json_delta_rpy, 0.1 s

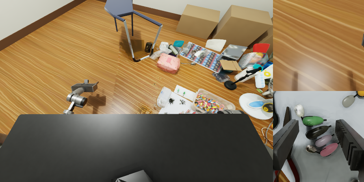R 247 -438 59, 1 -1 -100, 55 -84 1, 36. L 601 392 116, 76 0 -65, -1 -100 -1, 92. Base. Camera 144 -1 833, 46 -1 -89, 0 -100 1

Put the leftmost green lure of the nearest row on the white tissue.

{"right": {"position": {"x": -3.3, "y": -0.3, "z": -8.4}, "rotation": {"roll": 0.0, "pitch": 0.2, "yaw": 0.1}}}
